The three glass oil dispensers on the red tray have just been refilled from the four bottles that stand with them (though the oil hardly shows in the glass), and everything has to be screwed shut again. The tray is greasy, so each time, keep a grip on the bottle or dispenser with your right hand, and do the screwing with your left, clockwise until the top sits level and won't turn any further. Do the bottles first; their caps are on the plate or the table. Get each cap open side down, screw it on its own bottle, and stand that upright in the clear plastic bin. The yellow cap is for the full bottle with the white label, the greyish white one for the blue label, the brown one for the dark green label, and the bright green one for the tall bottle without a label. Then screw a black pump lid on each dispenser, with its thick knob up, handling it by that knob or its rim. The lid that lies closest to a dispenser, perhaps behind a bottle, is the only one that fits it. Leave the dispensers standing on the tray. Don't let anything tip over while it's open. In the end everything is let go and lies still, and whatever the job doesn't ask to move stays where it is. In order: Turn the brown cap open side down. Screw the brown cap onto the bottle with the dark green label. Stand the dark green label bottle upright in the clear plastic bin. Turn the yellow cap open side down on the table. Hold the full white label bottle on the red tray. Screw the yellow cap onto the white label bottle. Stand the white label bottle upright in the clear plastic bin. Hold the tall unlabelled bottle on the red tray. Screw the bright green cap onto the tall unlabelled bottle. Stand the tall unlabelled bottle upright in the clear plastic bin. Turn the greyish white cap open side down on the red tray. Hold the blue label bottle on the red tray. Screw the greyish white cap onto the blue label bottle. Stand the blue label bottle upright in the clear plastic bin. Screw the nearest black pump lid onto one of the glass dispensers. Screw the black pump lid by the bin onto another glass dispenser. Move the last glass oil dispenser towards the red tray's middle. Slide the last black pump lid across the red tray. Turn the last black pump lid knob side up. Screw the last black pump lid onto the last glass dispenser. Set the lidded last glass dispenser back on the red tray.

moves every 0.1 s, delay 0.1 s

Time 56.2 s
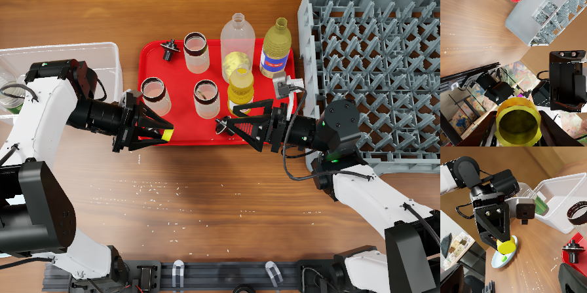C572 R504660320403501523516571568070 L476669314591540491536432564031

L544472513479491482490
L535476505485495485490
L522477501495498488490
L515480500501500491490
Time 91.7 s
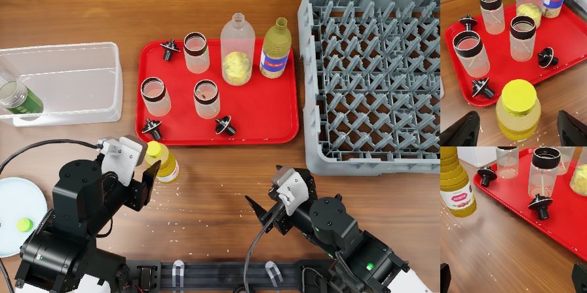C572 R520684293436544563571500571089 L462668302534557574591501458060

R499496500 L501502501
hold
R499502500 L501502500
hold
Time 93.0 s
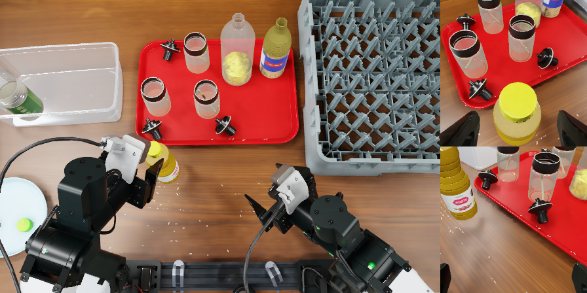C572 R520682293436544563570499571089 L464671304536558574590499457060

L507514515499500501500
L504508512
L502504507501499501500
L501500503
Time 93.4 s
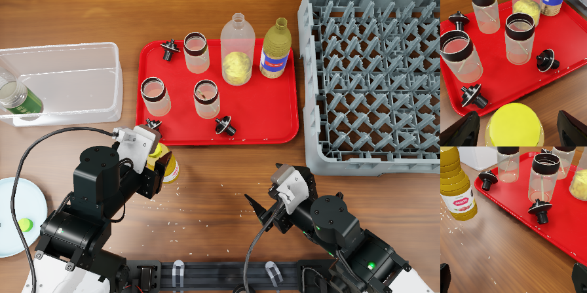C572 R520682293436544563570499571089 L466674308536558573590499456060

hold
L497500501
L497500501
L497500501
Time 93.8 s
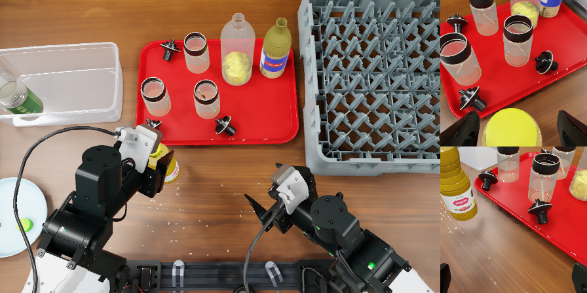C572 R520682293436544563570499571089 L466674309537558573590499456060

L498500501
hold
hold
hold
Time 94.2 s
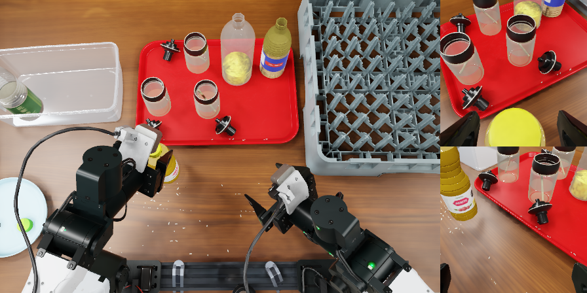C572 R520682293436544563570499571089 L466674309535558574590500457060

hold
hold
R505502508500506498500 L500499499500500500460
R509504516500512497500 L500499499500500500460
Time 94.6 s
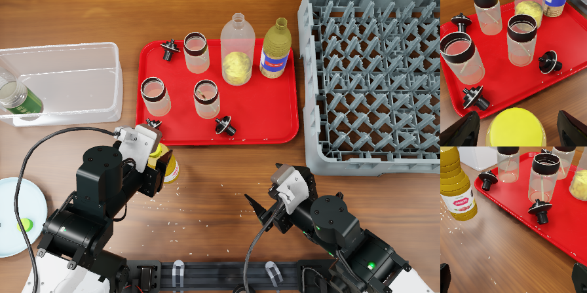C572 R520682293436544563570499571089 L466675309535558574591500458050

R509503529502520496500 L500500500500500500461
R509501539504526497500 L500500500500501500470
R504496547506529498500 L500500499500501500470
R501493552507532499500 L500500499500501500470
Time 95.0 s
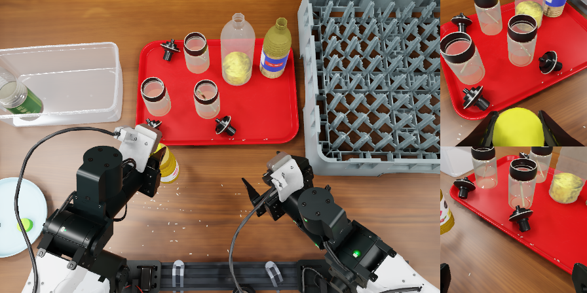C572 R519682305450542576582495556089 L466674309535558574591500458031

R499489555509534500500 L500494501
R499487557510536501500 L500488502501500500490
R500484559512538502500 L500469501503500499490
R499482561512540502500 L499451501504500499490
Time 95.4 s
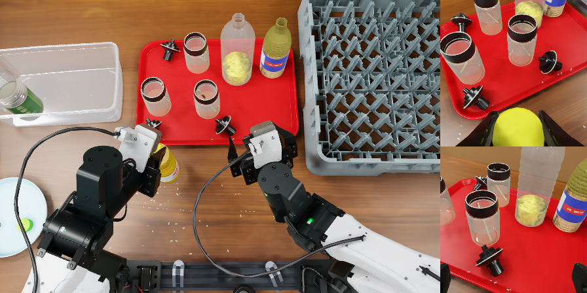C572 R514678322473534590594492532089 L466674309534559573591500458031

R498483561512540502500 L494431503506499498490
R496482560513540503500 L491413507509497497490
R496485557512537504500 L478408517511491497490
R496488553510534503500 L467412524511486497490
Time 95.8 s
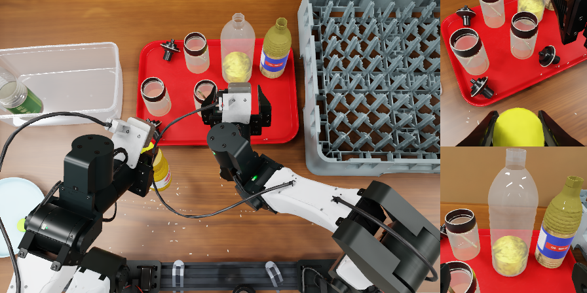C572 R506672344505520598600494496089 L463663307531565570592499461031

R499493542507527502500 L453426534509480499490
R503496533505522501500 L446434539507476500490
R507501518502515499500 L443436544508475500490
R509505509500510498500 L441435544509475501490
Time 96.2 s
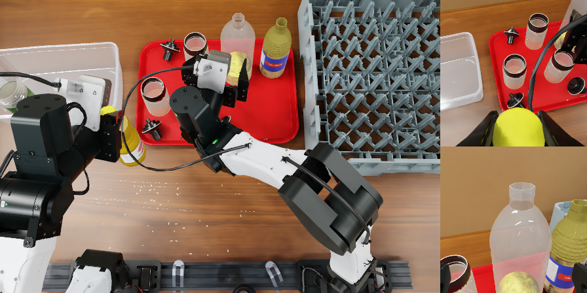C572 R501669358527512595596499472089 L448647318514565575599499483031

R510506502499507498500 L440439544509476501490
R509506501499505498500 L440444543508478501490
R509507501499504499500 L438453545508480501490
R508507501499504499500 L437460545508482501490
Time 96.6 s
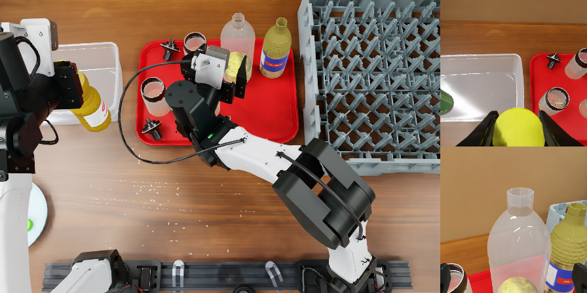C572 R501668360531512594595499469089 L429636334494565576600500508031

R508507501499504499500 L433464546508483501490
R506506500499503498500 L431464548509484502490
R504503500 L431463547510485503490
R502502499 L432463546510485504490
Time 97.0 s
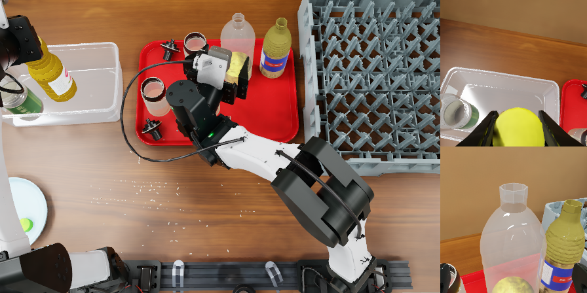C572 R503670360534512593594498466089 L408634350481566573597500526031

R501502500 L441464538510487504490
L448466531509489503490
L464469517508492503490
L474469510508494503490
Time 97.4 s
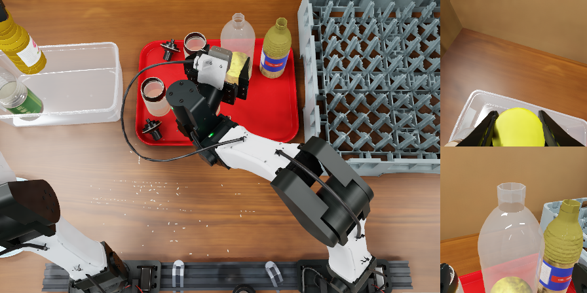C572 R503670360535512593594497465089 L391633364472565571593500537031

L485469502508496503490
L490468499509497503490
L492469497509497503490
L492470497508498503490
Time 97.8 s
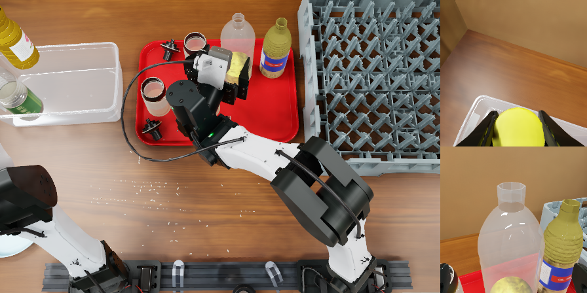C572 R503670360535512593594497465089 L388633366470565570592500539031

L492470497508498503490
L492470497508498503490
L494474498507498503490
L498483499505499502490
L500490500503500501490
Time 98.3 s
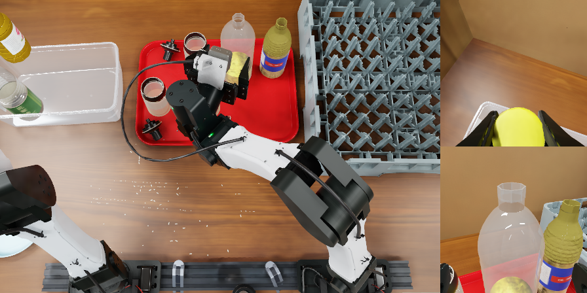C572 R503670360535512593594497465089 L386627366468561572591500541031

L500494499
L501494499
L501495499
L501495499
L501495499
L501496499
L501496499
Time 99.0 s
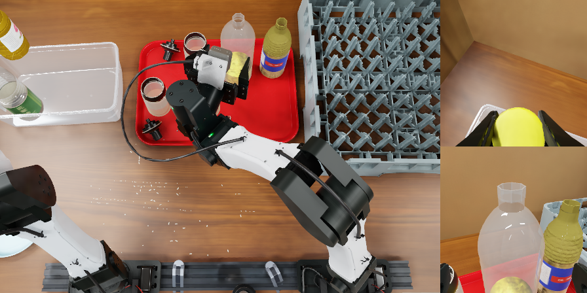C572 R503670360535512593594497465089 L385626366467560573591500541031

L501498499
L501498499
L501498499
L500498499
L500498499
L500498499
L500498499
L500498499
L500498499
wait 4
R498502502499499500500 L501505497
R497503505499498499500 L501511496498500500490
R497508514499497499500 L502527494496500499490
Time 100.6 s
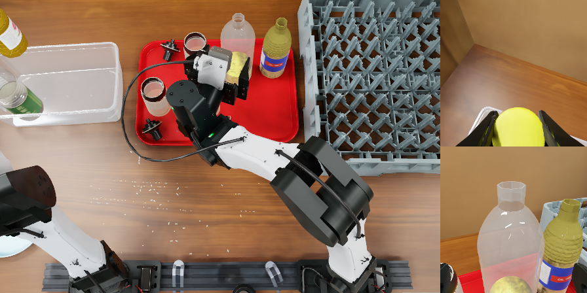C572 R503670360535512593594497465089 L385625366467558574591500541031

R498512521498497499500 L502546494494500497490
R502513529 L501565496493500497490
R503508534501498502500 L501576496492500497490
R504500532504499504500 L501580495493500497490
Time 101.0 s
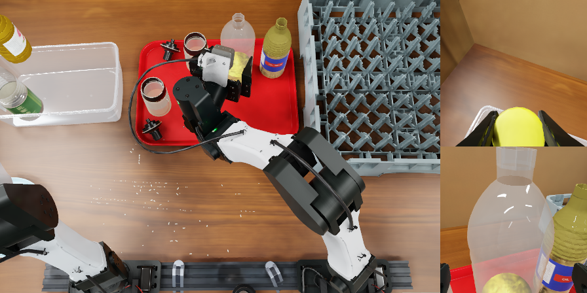C572 R506679367535515593594493466089 L385635365466557575591500541031

R504497528504500504500 L502580494494500497490
R500495521503499503500 L502577494494500497490
R497492516503499503500 L503576493494500497490
R495488511503499503500 L504570494495500498490
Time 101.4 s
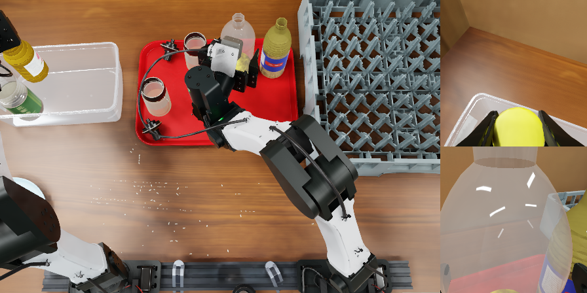C572 R509682373536514592593494465089 L385654365466558574591500542031

R494486509503499503500 L504565494496500498490
R494486507503499503500 L503555495496501498490
R495487506503499502500 L503548495496501498490
R495488506503500502500 L502542495496500498490
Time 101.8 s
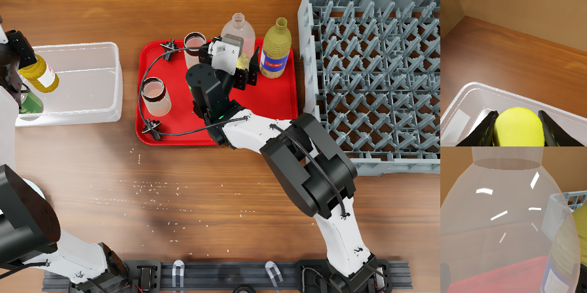C572 R509682374535514593594495465089 L385667365465556575591500542031

R495488505503500502500 L504541496495501498490
R496490504502500502500 L504535496494501497490
R498494502 L504530496494501497490
R499496501 L504526496494501497490
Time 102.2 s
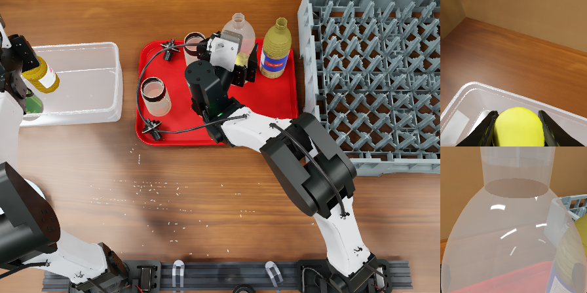C572 R508680376535513593594497465089 L384669365465554576591500542031

L504524496494501497490
L504523496494501497530
L504523496494501497530
L504517495495501498524
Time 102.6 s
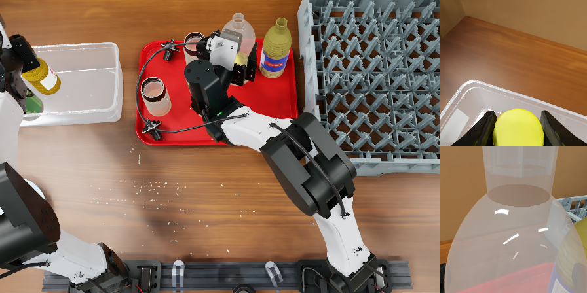C572 R508679376535513593594497465089 L385669364465554576591500542047

L505516493495501498500
L509508483495499497500
L513503474494498496500
L519507460491494491500
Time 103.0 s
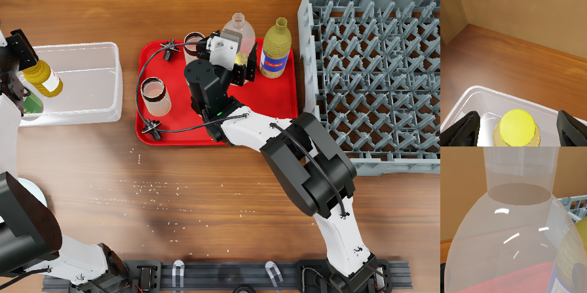C572 R508679376535513593594497465089 L385663362464551578591500542059

L523516451489491486500
L523543442481486479489
L522564438474484473489
L517584432467482470494
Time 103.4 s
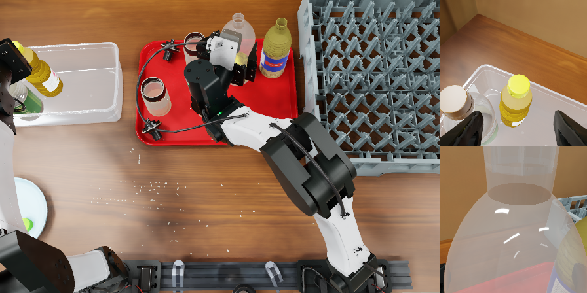C572 R508679376535513593594497465089 L392654346464559572586492550052

L511590427464482470500
L503587422466484474500
L502583419468487476500
L501579417472489478500
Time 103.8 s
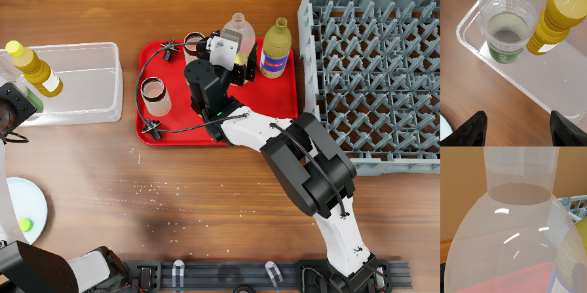C572 R508679376535513593594497465089 L392671323471586543572490568049

L501575417474491479500
L501572415475492479500
L503571414476493478500
L506566420478493478500
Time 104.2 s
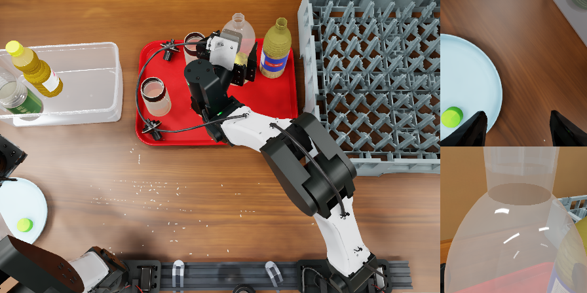C572 R508679376535513593594497465089 L386686298479596521557495582049

L510563427480494477500
L516555445484496479500
L521549457486497480500
L524539473489500483500
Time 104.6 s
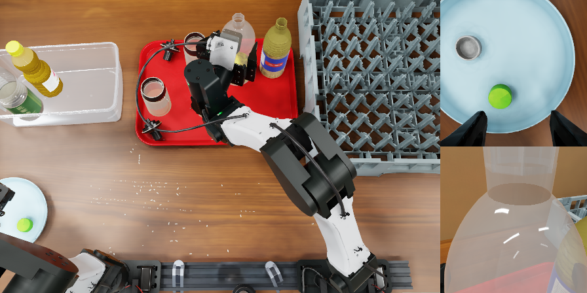C572 R508679376535513593594497465089 L381695279486599508546499589049

L525535481491502484500
L527533485491503484500
L527532486492502484500
L527532486492502485500
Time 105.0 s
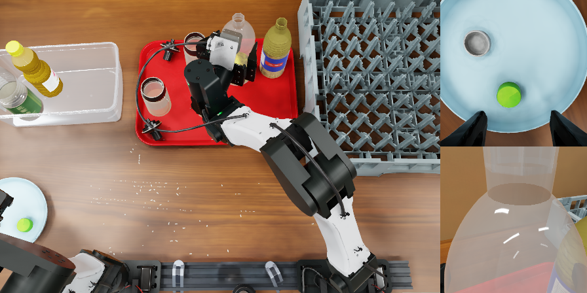C572 R508679376535513593594497465089 L380697277488599507545499589049

L527531486492502485500
L523526489493502487500
L514516493496501492500
L506507497498501497500
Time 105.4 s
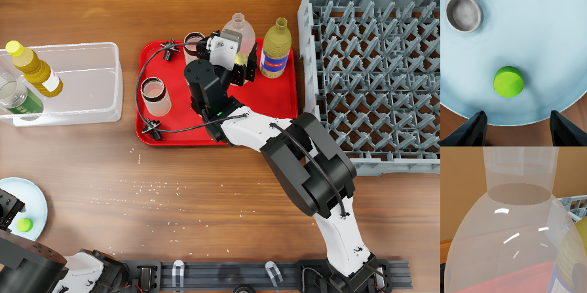C572 R508679376535513593594497465089 L385703274499600501546499589049

L503503499
L501501499
L501501500
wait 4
R500499500501500500460 L500502500
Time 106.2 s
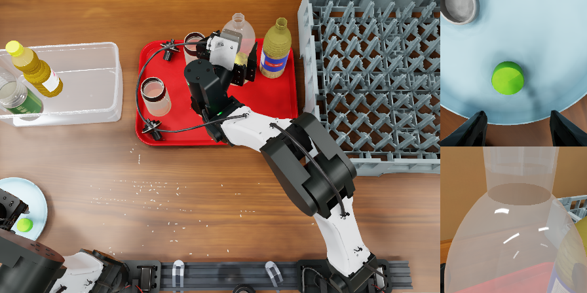C572 R508679376535513593594497465089 L386704273500600500546499589049

R500499500501500500460 L499504499499500499500
R499500500500500500460 L498512498
R499500500500500500460 L496519497499500499500
R500500500500500500460 L494525497
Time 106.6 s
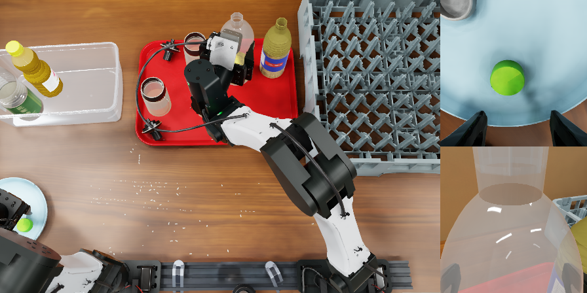C572 R508679376535513593594497465075 L387707273503600499547500588049

L493527497
R499497500 L493522499
R499494500501500501490 L492517500501499502500
R499481500 L492509501
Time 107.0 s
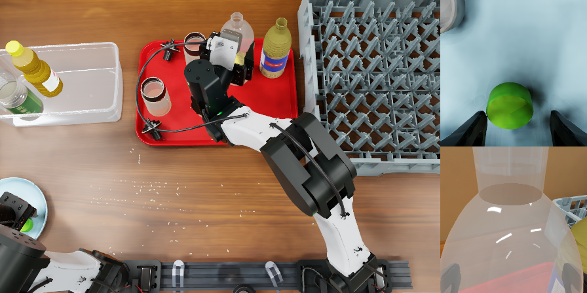C572 R508679376535513593594497465075 L386716273503600499547500588049

R499469500502500502490 L494504500
R500446498503500502490 L495501500
R500424497506500504490 L495501500
R499401494508501507490 L495501500
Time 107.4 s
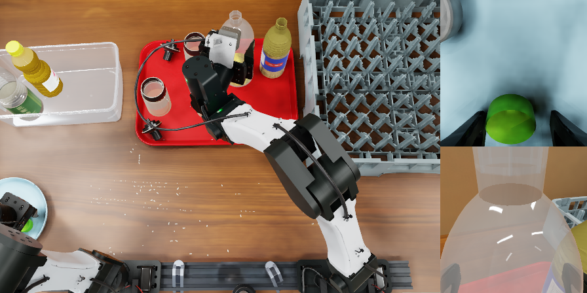C572 R508677376535516592594492466075 L385717273503600499547500589049

R500390492509501508490 L495501500
R499392488508499507490 L495501500
R495400485506497505490 L496501500
R486421478503488502490 L497500500
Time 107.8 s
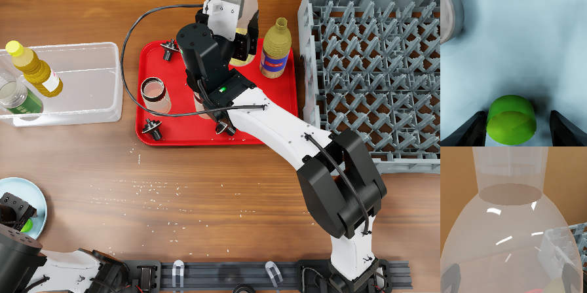C572 R508649375534515593594494467075 L385717273502600499546500589049

R478437472501480501490 L497500500
R468458456501468501490 L497500500
R461473444501459502490 L497500500
R459493432500454501490 L497500500
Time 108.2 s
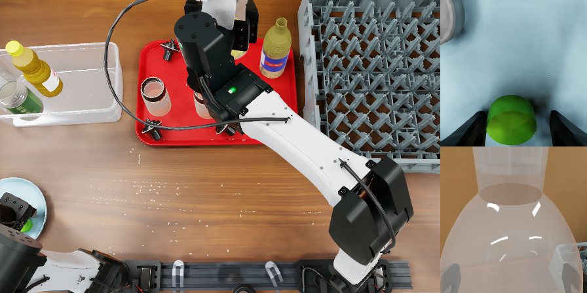C572 R502632365513515598599496487075 L384717273502600500546500589049

R458507429500453500490 L498500500
R458523432500456499490 L498500500
R459534436500460499490 L498500500
R459545439499463498490 L498500500
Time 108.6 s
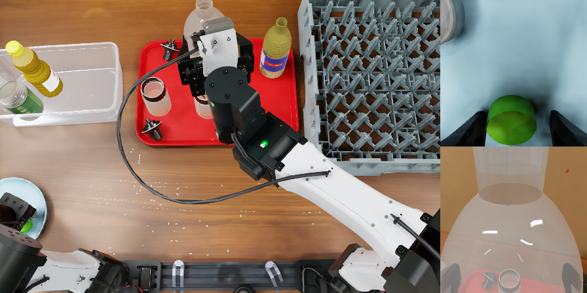C572 R492634344470515594595498531075 L384717273502600500546500589049

R459551440499465498490 L498500500
R460552439499466499490 L498500500
R461551438500466499490 L498500500
R465549440500468499490 L497500500
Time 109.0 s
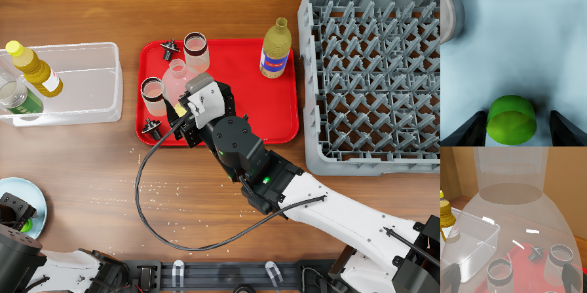C572 R480651327440517578579499561075 L384717273502600500546500589049

R466550442500469499490 L498500500
R471554452499475498490 L498500500
R476562460498479496490 L498500500
R485560473498486495490 L498500500
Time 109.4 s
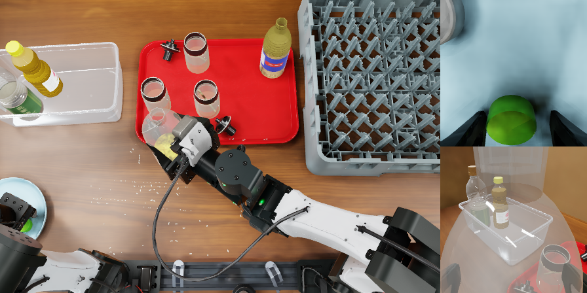C572 R470663312420512559559500581075 L384717273502600500546500589049

R491554482499491496490 L498500500
R496542488500495497490 L498500500
R498536491500497498490 L498500500
R500526492500497498490 L498500500
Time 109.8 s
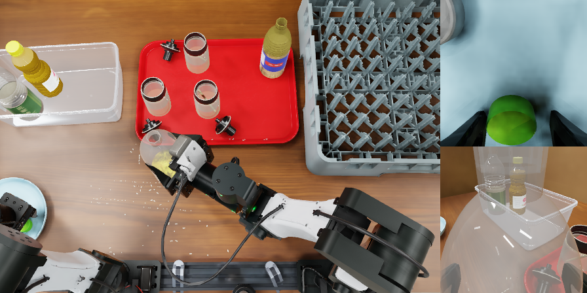C572 R467676308416513552552500585075 L384717273502600500546500589049

R500519493 L498500500
R501514493500498498490 L498500500
R501511493 L498500500
R501513493 L498500500
